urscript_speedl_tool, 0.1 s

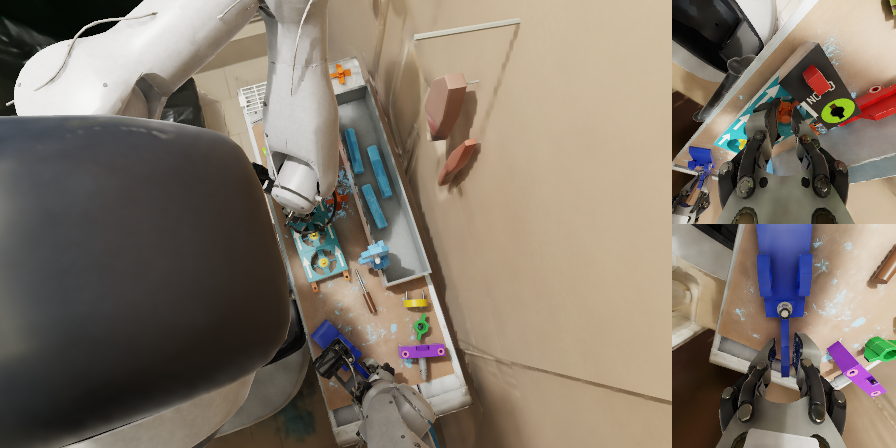R 61 1031 -111, -14 97 18, 69 -3 72, 23. L -70 1018 233, -8 100 4, 41 0 91, 13. Camera 1056, 0 98 19, 100 0 0

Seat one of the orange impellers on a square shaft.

speedl(in_tool([0.006, 0.001, -0.029, 0.00, 0.00, 0.00]), a=5) # right
rq_move(205) # right
speedl(in_tool([-0.002, 0.005, -0.004, 0.00, 0.00, 0.00]), a=5) # left
rq_move(255) # left
